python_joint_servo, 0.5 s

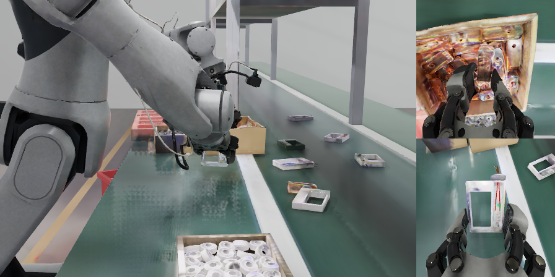R joints -35 -22 -1 -91 -59 -36 -23, 324 -178 63, 12 87 -49, 99 -14 0, 62. L joints 61 -61 -41 -110 64 51 -81, 383 133 71, 36 -1 -93, 0 -100 1, 23. Camera 282 -1275 309, 2 98 -19, 100 -2 0
right.servo_j([-0.614, -0.376, -0.018, -1.590, -1.033, -0.632, -0.395])
right.gripper.move(0.062)
left.servo_j([1.064, -1.058, -0.724, -1.922, 1.108, 0.887, -1.418])
left.gripper.move(0.023)

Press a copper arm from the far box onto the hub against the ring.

right.gripper.move(0.021)
left.servo_j([1.270, -1.130, -0.946, -2.007, 0.768, 0.521, -1.156])
left.gripper.move(0.000)
